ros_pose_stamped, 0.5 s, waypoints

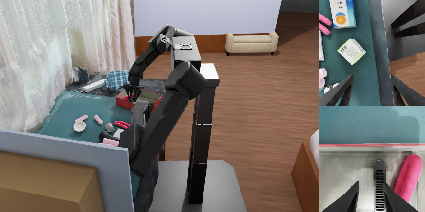R 384 -312 36, 17 36 -91, 86 -51 -4, 37. L 283 90 117, -8 -25 -96, -95 31 -1, 61. Base. Camera 237 1223 1035, -1 -83 -56, -100 1 0
right_pose: {position: {x: 0.3845, y: -0.3120, z: 0.0361}, orientation: {x: -0.854, y: -0.478, z: -0.169, w: 0.119}}
right_gripper: {position: 0.0375}
left_pose: {position: {x: 0.2832, y: 0.0897, z: 0.1168}, orientation: {x: 0.580, y: -0.803, z: 0.080, w: 0.106}}
left_gripper: {position: 0.0605}
base: {forward: 0.0000, left: 0.0000, turn_left: 0.000}

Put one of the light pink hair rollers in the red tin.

right_pose: {position: {x: 0.4320, y: -0.2571, z: 0.1031}, orientation: {x: -0.756, y: -0.640, z: -0.100, w: 0.097}}
right_gripper: {position: 0.0385}
left_pose: {position: {x: 0.2832, y: 0.0896, z: 0.1168}, orientation: {x: 0.581, y: -0.803, z: 0.081, w: 0.106}}
left_gripper: {position: 0.0615}
base: {forward: 0.0000, left: 0.0000, turn_left: -0.004}
